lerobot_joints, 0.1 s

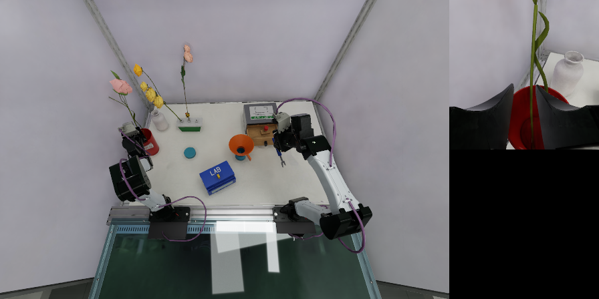R joints 13 64 68 -51 -12 -13, 271 -212 237, 60 36 -71, -51 86 0, 16. L joints 27 91 31 62 2 2, 396 506 184, 90 43 3, 43 -90 -3, 35. Camera -170 0 962, 50 3 -87, 0 -100 -3
{"right_j1.pos": 13.2, "right_j2.pos": 64.4, "right_j3.pos": 68.4, "right_j4.pos": -50.9, "right_j5.pos": -12.5, "right_j6.pos": -12.6, "right_grip.pos": 18, "left_j1.pos": 27.3, "left_j2.pos": 90.7, "left_j3.pos": 31.0, "left_j4.pos": 61.8, "left_j5.pos": 2.2, "left_j6.pos": 1.9, "left_grip.pos": 41}

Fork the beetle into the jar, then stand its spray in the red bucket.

{"right_j1.pos": 13.2, "right_j2.pos": 64.4, "right_j3.pos": 68.4, "right_j4.pos": -50.9, "right_j5.pos": -12.5, "right_j6.pos": -12.6, "right_grip.pos": 0, "left_j1.pos": 28.4, "left_j2.pos": 81.9, "left_j3.pos": 24.0, "left_j4.pos": 56.2, "left_j5.pos": 4.7, "left_j6.pos": 2.0, "left_grip.pos": 40}
